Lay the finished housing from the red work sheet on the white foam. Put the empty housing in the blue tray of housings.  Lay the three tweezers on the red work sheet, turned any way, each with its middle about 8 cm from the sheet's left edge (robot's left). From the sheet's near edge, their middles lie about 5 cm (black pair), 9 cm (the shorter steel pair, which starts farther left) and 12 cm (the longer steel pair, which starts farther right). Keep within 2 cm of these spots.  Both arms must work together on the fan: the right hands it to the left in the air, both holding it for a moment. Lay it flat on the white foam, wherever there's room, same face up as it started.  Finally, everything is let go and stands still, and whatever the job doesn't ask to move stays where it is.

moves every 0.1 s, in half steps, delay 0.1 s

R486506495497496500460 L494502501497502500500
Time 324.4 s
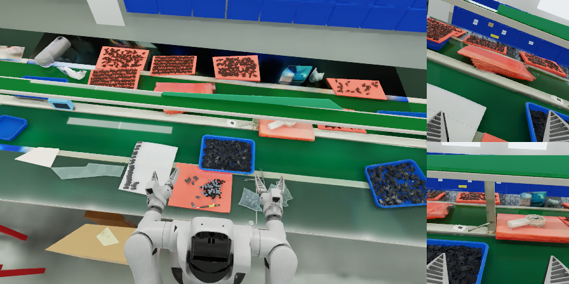C562 R578802367508534594600497492119e544764206 L447805375508537592595469504119e449764212

R475512490497492500460 L489504502497506500500
R454524482493486500460 L481504506494510501500e446524513
R439532475490482500460 L475506507493514503500e428532522
R442530475492484501461 L483504507495514504500
R443530476493484500484 L481506509493516503500
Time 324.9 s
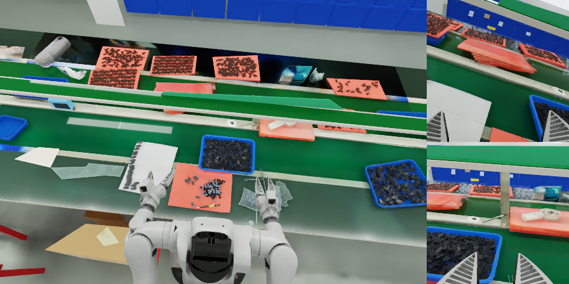C562 R570806363500539592600497501037e547760203 L442807375514542590596471499119e440768215

R437532474491480499500 L471510509490516503500e424530537
R432534471490478500500 L469508512492518504500e413526541
R432536471490480500500 L469512509491520509500
R432538471490480500500 L470512508493520507500
R432538471491480499500 L470510508493518507500
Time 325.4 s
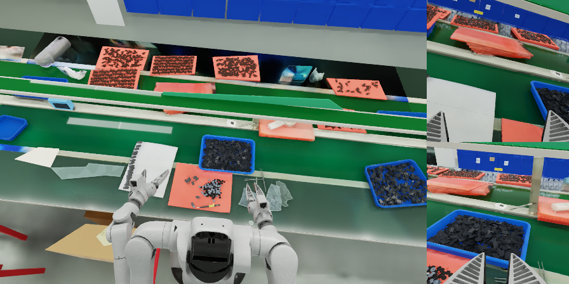C562 R555813358486545588599498517028e552755200 L433810376524549584596474488119e424774223

R433540469490480497500 L467512508491518509500
R432538468490480497500 L470510508493518510500e413468531
R433536469490480497500 L470510508493518510500e416456528
R432536471490480497500 L466512505493518510500
R434536472490480497500 L466512505493518510500
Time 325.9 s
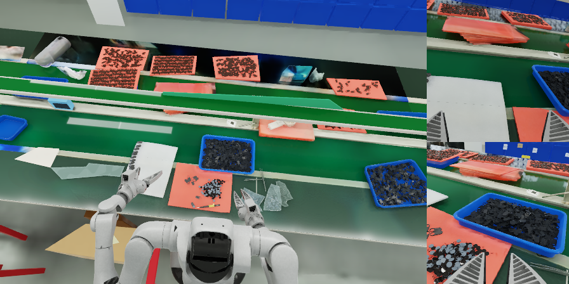C562 R539822350473552581594498533028e560754199 L425813378532557576595480475119e405769231

R434534472491480499500 L462512505495518511500
R436534473492480497500 L461512506496518512500
R434534475491480496500 L462512505496518512500
R434534475491480496500 L462512505496518512500
R438530477492480497500 L462512505498518513500
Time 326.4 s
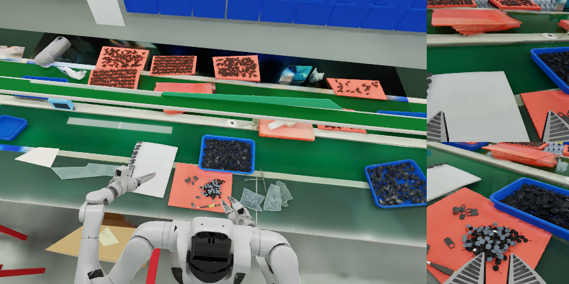C562 R523831343462559571588499548028e567759201 L416816379538563568591487461119e392759238

R439530475494480495500 L464512506498516513500
R440532477494480495500 L465512504498516513500
R463520486495488496500 L478508504499510509500
R470518491497490498500 L483506503500508507500
R467518488497490498500 L484506501501508506500
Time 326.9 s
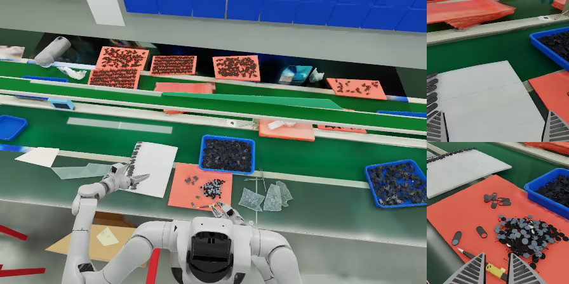C562 R510837338454564561580500560028e573767207 L409818380540567562587494451119e386752244

R468520487495490496500 L483506503501508506500
R474516488496490495500 L486506502501508506500
R479512492498492496500 L490504500499506504500
R484510495498494499500e496512509 L493504500
R486508495 L493504500500504503500
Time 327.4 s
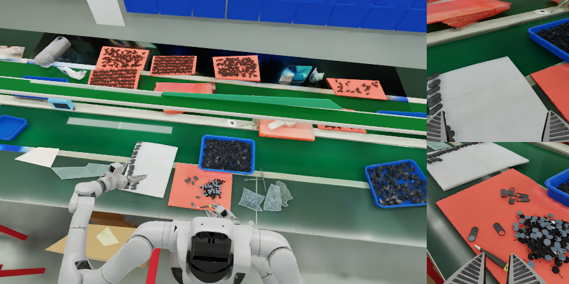C562 R503841335451567556575500566028e575772210 L406819381541569560584498446119e384749246

R488506496498496499500 L493502500
R490506497 L496502499500502503500
R491506499 L496504499500502503500
R491506496498496499500 L494502501500504503500
R492506497 L496504499
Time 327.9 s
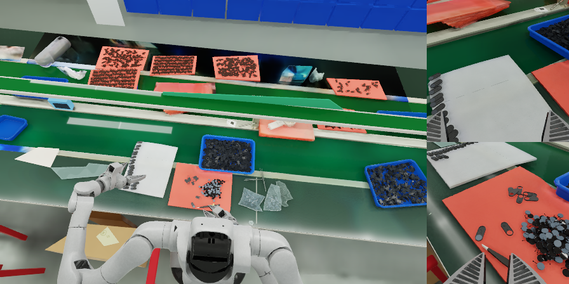C562 R500842334450568554574501568028e574774212 L404819381541569560583499444119e383749246

R494504498 L496504499
R496502499
hold
hold
hold
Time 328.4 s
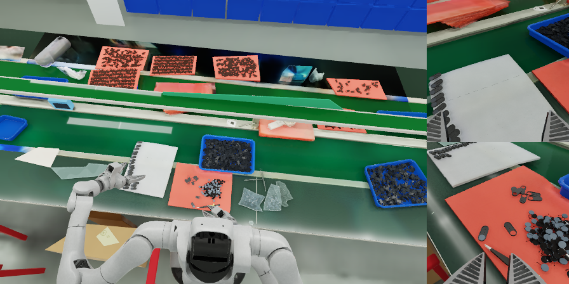C562 R499843334450568553573501569028e574776213 L404820381541569560583500444119e383748247

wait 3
R491504506
R479508512
R460510525
R444514536
R458510534
R460510535
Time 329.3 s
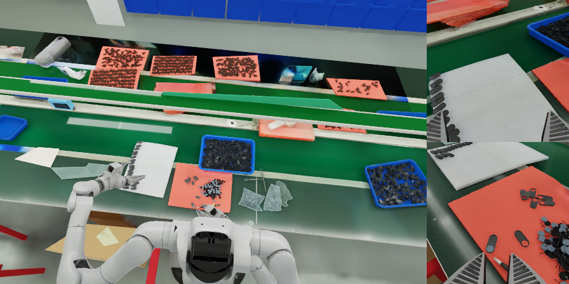C562 R490846337449569552572501569028e569782218 L404820381541569560583500443119e383748247

R447516536
R462510529
R481512523e469508509
R485520514e473500500
R484524505
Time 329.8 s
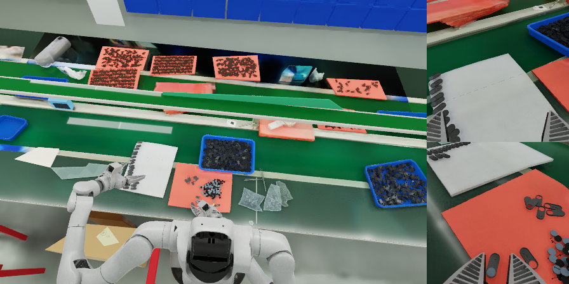C562 R482850343450569553573500569028e562788224 L404820381541569559583500443119e383748247

R496524502
R498518499
R498512499
R498508499500502500472
R500506497500502500472
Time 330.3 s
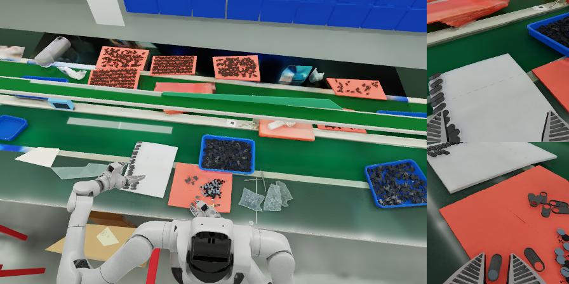C562 R480854344450568554573499569020e560788224 L404820381541569559583500443119e383748247

R499506492497500500487
R499506492497500500491
R499506492497500500491
R500506493497500500491
R500494493
R499484492
R499462494
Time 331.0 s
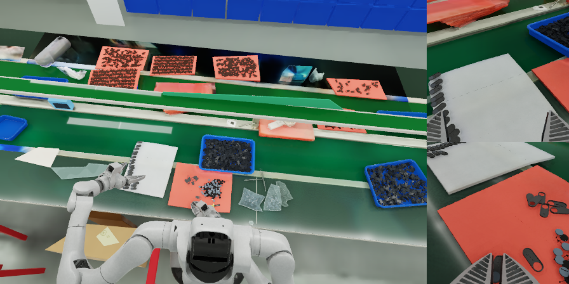C562 R481853343450568554573500568009e559788224 L404820381541569559583500443119e383748247

R499442502
R500446510
R500460510
R500476507
R498486506
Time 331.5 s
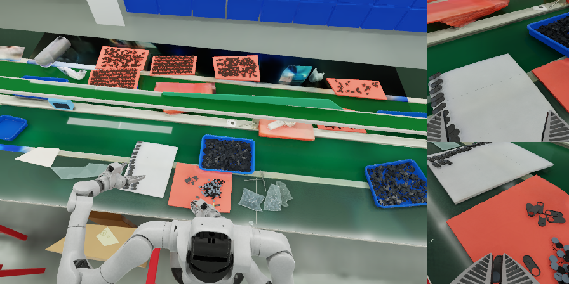C562 R481845343451569553573500568009e559789225 L404820381541569559583500443119e383748247

R499492504
R499492504
R499492504
R499492504
R499494504
R498496503
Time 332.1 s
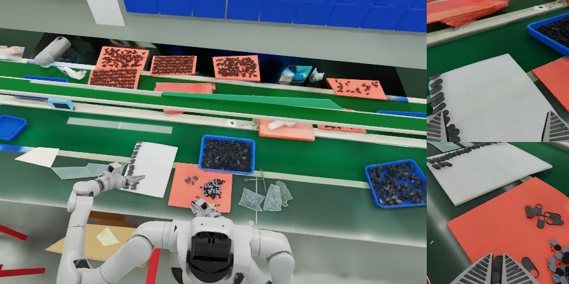C562 R481844343450569553573500568009e559790226 L404820381541569559583500443119e383748247

R498498503
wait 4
R486500505500496500491
R473500510500494500491
R456500520498490499491
R441500527498486499491
R448498531501486498491e465530559
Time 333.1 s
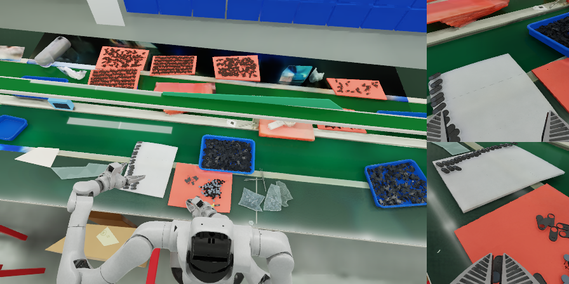C562 R473843345447569550569501573009e557794233 L404820381541569559583500443119e383748247

R449498532503486500491e461522553
R434498526499486502491
R431496531500484500491
R434496536501484498491
R433496535500484500491e456510564
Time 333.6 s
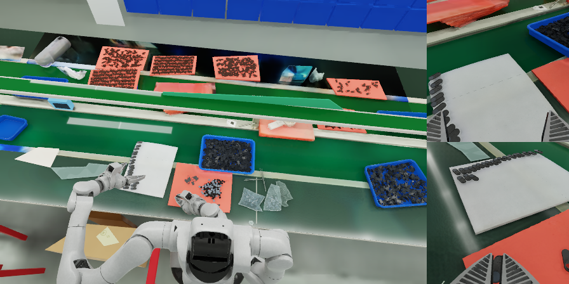C562 R457843351441569542558500581009e549800249 L404820381541569559582500443119e383748247

R431496531500484500491e452502556
R429494530502484501491
R431494534502484501491
R429494530500484503491
R437504529502486501491e457490546
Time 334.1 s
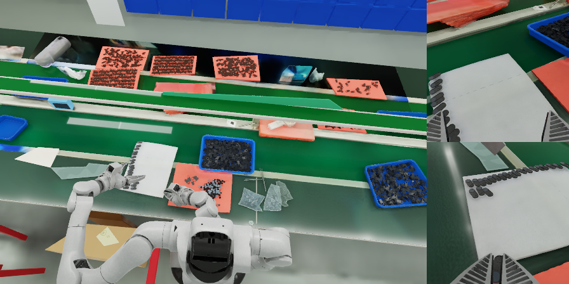C562 R440843358435569533546500589009e539801265 L404820381541569559582500443119e383748247

R451512524500488500491e463488530
R462514519500492500491
R478508516
R490514510
R497520508
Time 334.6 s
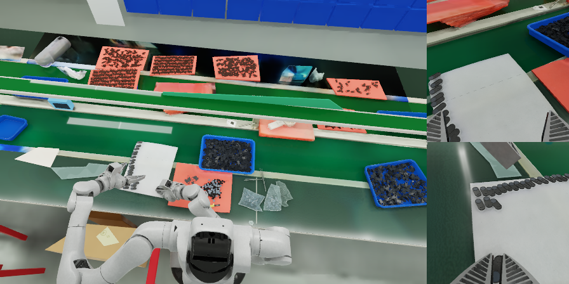C562 R430845362433568528538499592009e533799271 L404820381541569559582500443119e383748247

R498522503497500500491
R498522499
R499518502
R500514503
R502510501
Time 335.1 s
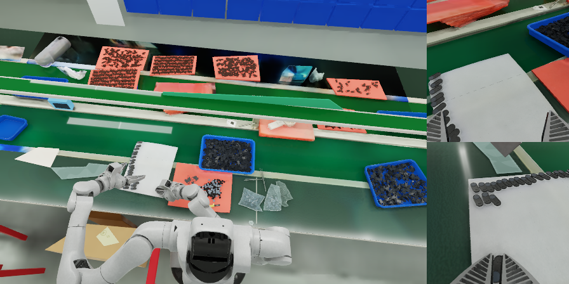C562 R429849363433568528538500593009e532799272 L404820381541569559582500443119e383748247

R503510500
R503514500
R503516500
R503512500500500500519
R503508500500500500519e508504503
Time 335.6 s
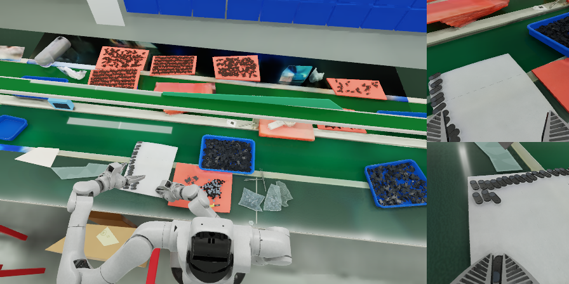C562 R429851363432568528538500593010e532799271 L404820381541569559582500443119e383748247

R506506499497502500517
R504504501
hold
hold
hold
hold
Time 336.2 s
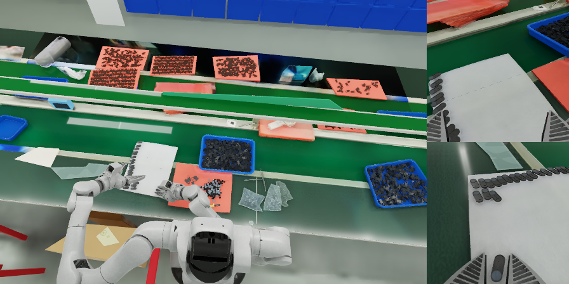C562 R429852363432568527538500593026e533800272 L404820381541569559582500443119e383748247

hold
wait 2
R502488501
R502478501
R503456500
R504440495503496500500
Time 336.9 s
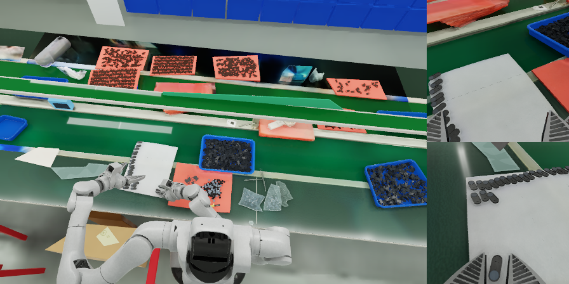C562 R430849363433568528539501592026e534800272 L404820381541569559582500443119e383748247

R530446492503492500500
R557462489501490498500
R574486490501490498500
R577498492501490498500e562518500
R575506488501488498500e561514497
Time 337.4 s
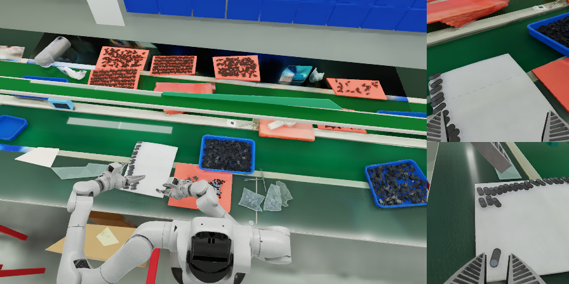C562 R440839361430568523533501595026e542803277 L404820381541569559582500443119e383748247

R575506482501488498500
R574508480501486498500
R574508480500486500500
R574508480500486500500
R574508477500486497500e587500506
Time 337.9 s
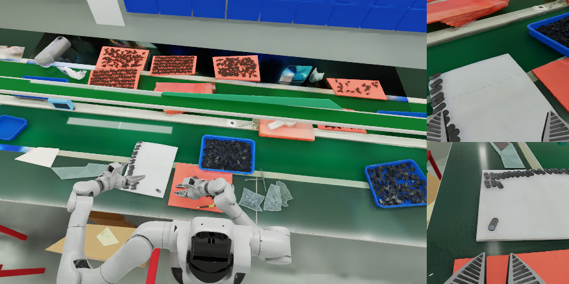C562 R459839359428568517523500597026e558805277 L404820381541569559582500443119e383748247

R574508477500488497500e595496509
R583508491502490497500
R581508490502488497500
R575510475501486498500
R573508474500486500500e587476496
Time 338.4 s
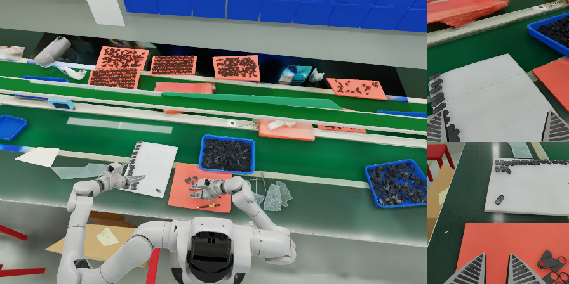C562 R477839356427568510514500599026e576804277 L404820381541569559582500443119e383748247

R573510471498486499500e594470499
R584512487501488496500
R578508487502488497500
R575512475500486497500e574462490
R574512472498486499500e579454493
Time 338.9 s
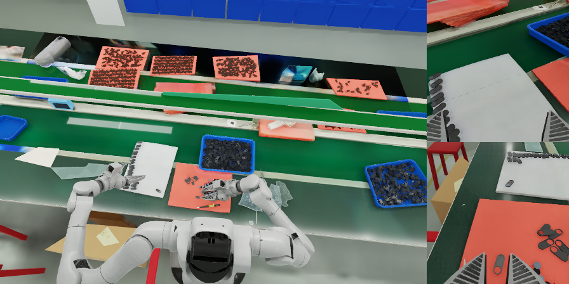C562 R494839352426568503504500600026e594798276 L404820381541569559582500443119e383748247

R585514485500488497500
R582512483500488497500
R575512475498488499500e560450492
R545510478498492499500e554454500
R547512490501494496500
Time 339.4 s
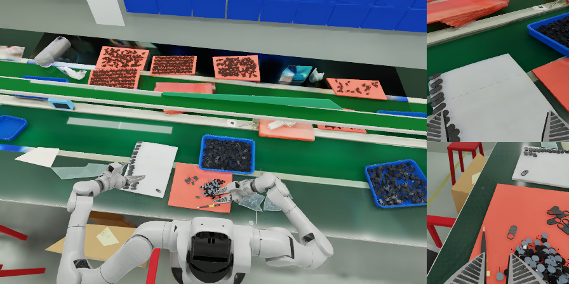C562 R511840348426567496494500600026e609788274 L404820381541569559582500443119e383748247

R545508488500492497500
R544506487498492499500e539458504
R535506486498494499500e541452505
R535508493501494498500
R525506493
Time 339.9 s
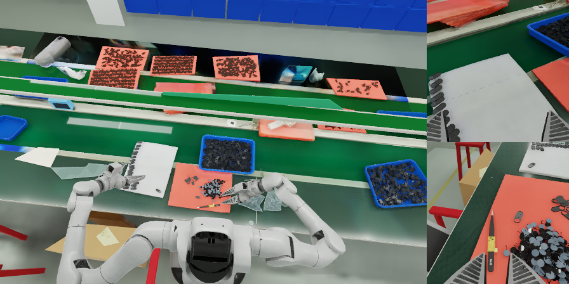C562 R521841347427568492490500599026e617779275 L404820381541569559582500443119e383748247

R519504491e521470505
R515504489498496499500e524468508
R519506494
R516502499
R514502495
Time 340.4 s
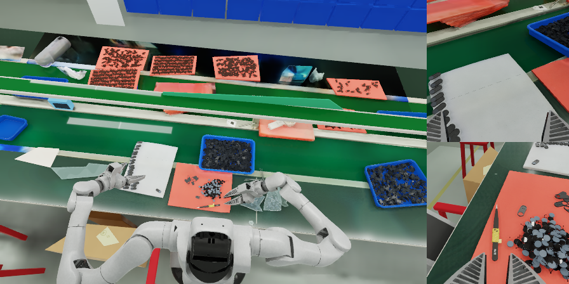C562 R524841346427568491488500599026e621774276 L404820381541569559582500443119e383748247

R515504493500496500500
R509504494
R505504494e506488505
R500504493e508488503
hold
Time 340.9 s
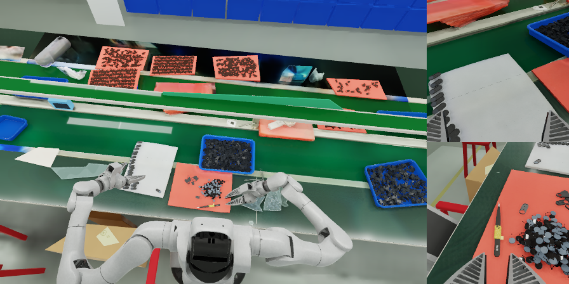C562 R526841345428568490486500599026e622772276 L404820381541569559582500443119e383748247

hold
R501500496
R501500496
hold
hold
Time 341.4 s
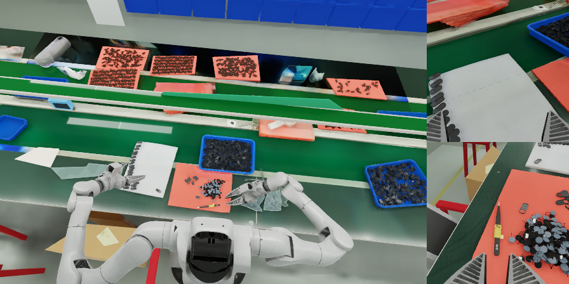C562 R527841345428568490486500599026e622772276 L404820381541569559582500443119e383748247

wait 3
R488506499
R478508496
R456514500
R440520498501502498500
R456510503
R455510504
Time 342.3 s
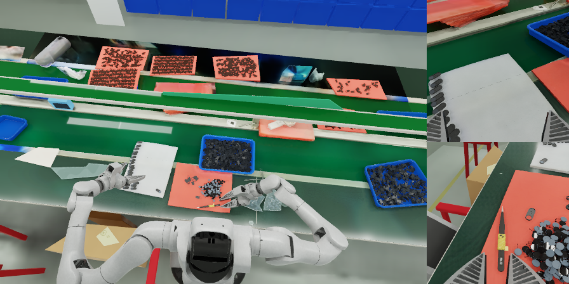C562 R518845342428568489486501599026e619776277 L404820381541569559582500443119e383748247

R443520501e481526513
R447514501e483520513
R462512512503504500500
R463522507
R470524503
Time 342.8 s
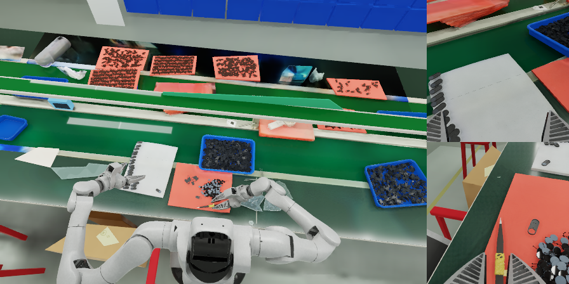C562 R507850341428568490487501599026e615781279 L404820381541569559582500443119e383748247

R485520507
R499516509
R500510507
R501506508503500500473
R501504508503500500473
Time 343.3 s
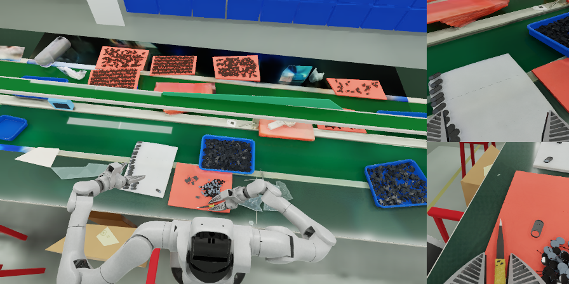C562 R504853341427568490487501599019e612784279 L404820381541569559582500443119e383748247

R502504504501500498489
R502504504501500498494
R504504505501500498494
R504502505501500498494
R502488504
R502474504
R502446504
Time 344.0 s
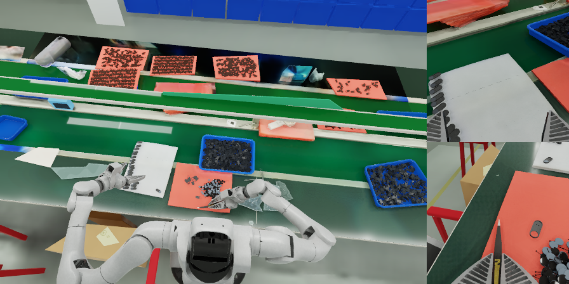C562 R504853341428568490487500599007e613784279 L404820381541569559582500443119e383748247

R502424501
R501436498e523474516
R501454498e519476514
R503476502
R500490503
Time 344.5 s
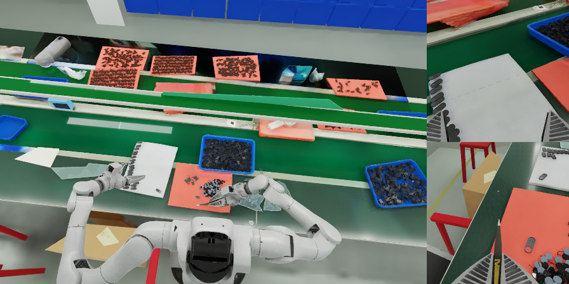C562 R504840341428569490487501599007e616780282 L404820381541569559582500443119e383748247

R500494503
R499494502
R499494502
R499496502
hold
hold
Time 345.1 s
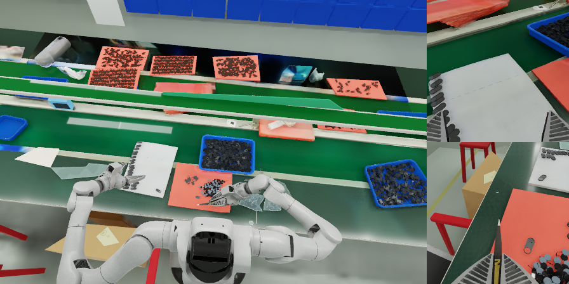C562 R504839342428569490487500599007e616780282 L404820381541569559582500443119e383748247

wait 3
R488500503500506500494
R475502507500510500494
R451504509499516502494
R432510512499522502494
R445506507499518502494
R445504507499518502494
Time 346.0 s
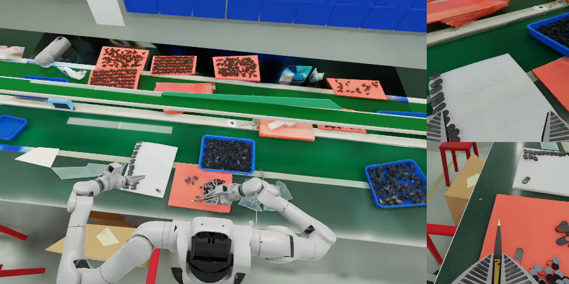C562 R495840345427568500500500600007e611785281 L404820381541569559582500443119e383748247

R436510513500522500494
R431506510499522502494
R429504513499522502494
R425508515499524502494
R432504512499520502494
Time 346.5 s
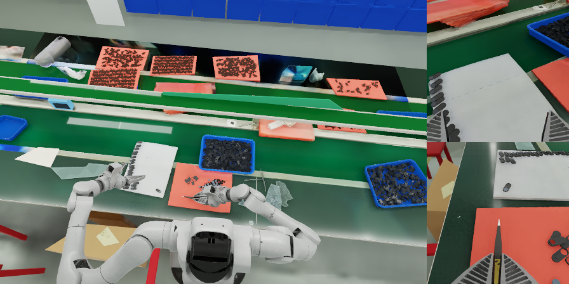C562 R481843349429569514520500598007e599795280 L404820381541569559582500443119e383748247

R446510510499516502494
R458522507500512500494
R466526503500510500494
R477518501499506502494
R487520498
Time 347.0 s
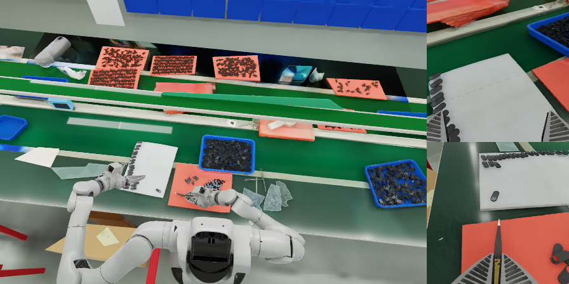C562 R470846352431568523532500595007e586801278 L404820381541569559582500443119e383748247

R492522497
R492520497
R495518496500502500494
R495516496
R492514494
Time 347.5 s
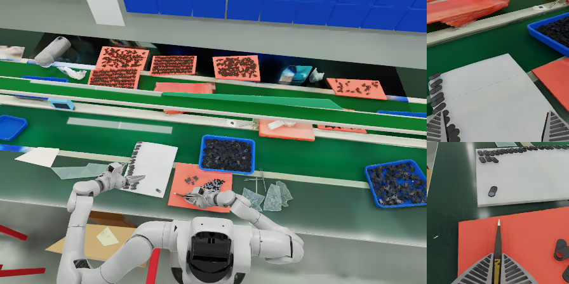C562 R470850353431568524533500594007e585802276 L404820381541569559582500443119e383748247

R492512497
R495512496
R495510496
R496508495500498500518
R498504496500498500518
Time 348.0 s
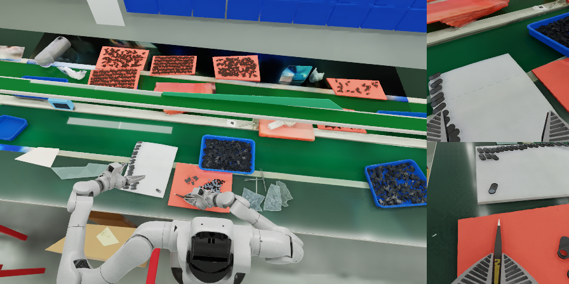C562 R469852352431568524534501594007e584802275 L404820381541569559582500443119e383748247

R497502498500498500515
R495502496
R495500496
R497500498
hold
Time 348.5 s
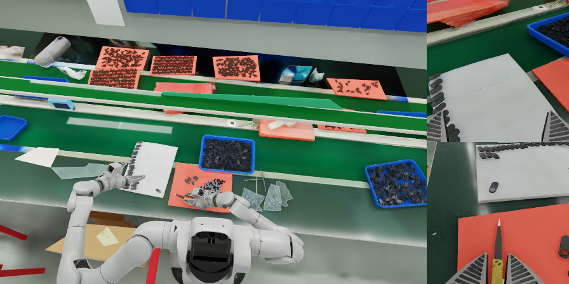C562 R469853352431568524533501594022e585802275 L404820381541569559582500443119e383748247

hold
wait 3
R498490499
R498480499
R503460500
R507444500
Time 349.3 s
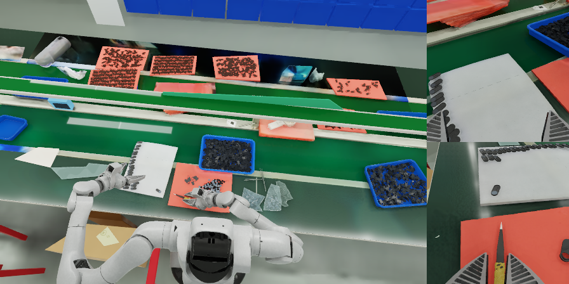C562 R468850351431568523532501595022e585802276 L404820381541569559582500443119e383748247

R529444501501502498505
R548454498500502497505
R567478492498500496500
R575496485496500495500
R569502486497500493500
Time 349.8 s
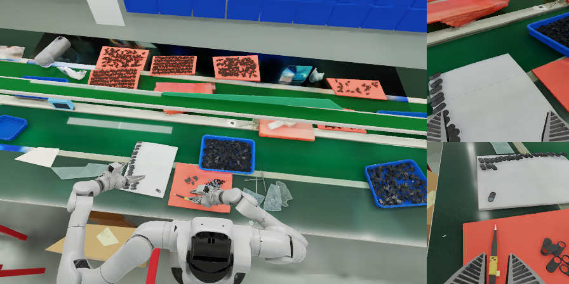C562 R478840352432569524533500594026e589800277 L404820381541569559582500443119e383748247

R566502484
R572502486498500496500
R571504480496498495500
R558504481496498495500
R546502484
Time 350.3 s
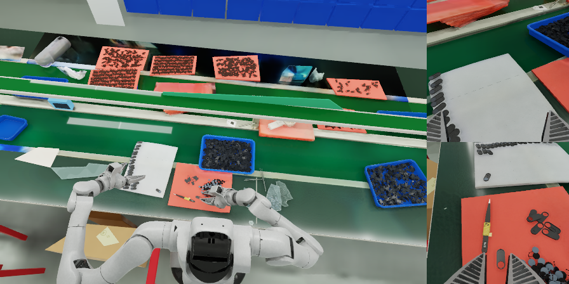C562 R495840350435572523533500594026e601794271 L404820381541569559582500443119e383748247

R537502487
R529502487
R524504488497500498500e522480494
R518504488e520484500
R520500500
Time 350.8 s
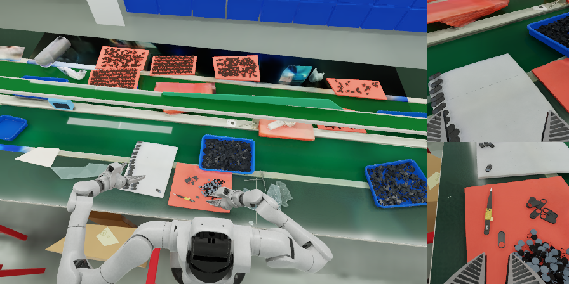C562 R503840347436573521532501595026e607789267 L404820381541569559582500443119e383748247

R516498502
R512498497
R514500495
R512500494
R509502494498500499500
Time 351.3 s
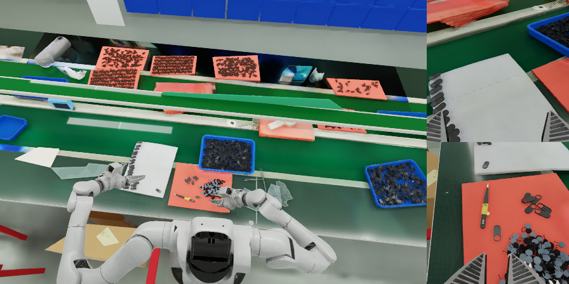C562 R506840348436574522533500594026e609787266 L404820381541569559582500443119e383748247

R506502495
R505500496
R502500497
hold
hold
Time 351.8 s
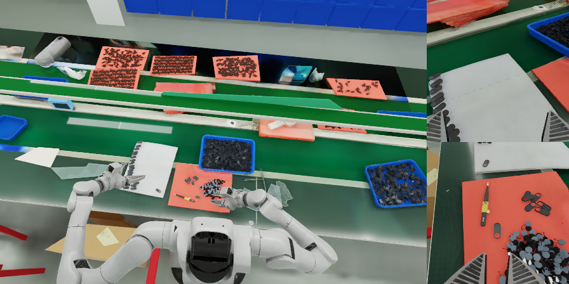C562 R507840348436574522533500595026e610786266 L404820381541569559582500443119e383748247

hold
hold
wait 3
R492506504
R483510507
R462518519501498498500
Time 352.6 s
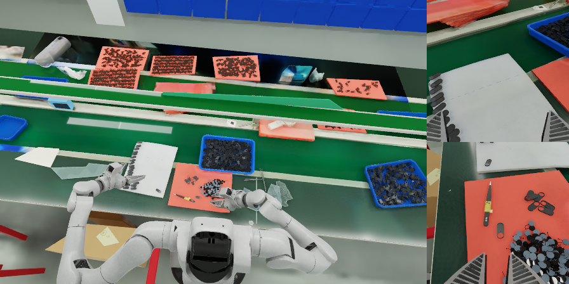C562 R506841346436574521532501595026e609787267 L404820381541569559582500443119e383748247

R446526530
R440524543
R438522544504500501500
R455514534
R465516531
